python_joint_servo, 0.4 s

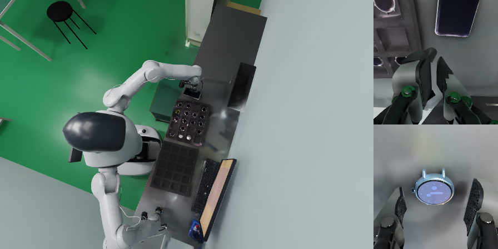R joints -134 35 70 -96 -146 4 -16, 237 -524 12, 0 0 -100, 2 100 0, 66. L joints -31 -54 78 -54 133 25 55, 492 489 176, 0 0 -100, 22 97 0, 0. Camera 447 -107 1373, -1 23 -97, 100 3 0
right.servo_j([-2.335, 0.606, 1.213, -1.671, -2.543, 0.071, -0.278])
right.gripper.move(0.066)
left.servo_j([-0.532, -0.938, 1.353, -0.936, 2.319, 0.430, 0.957])
left.gripper.move(0.000)

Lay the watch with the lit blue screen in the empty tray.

right.servo_j([-2.334, 0.603, 1.214, -1.670, -2.538, 0.068, -0.279])
right.gripper.move(0.034)
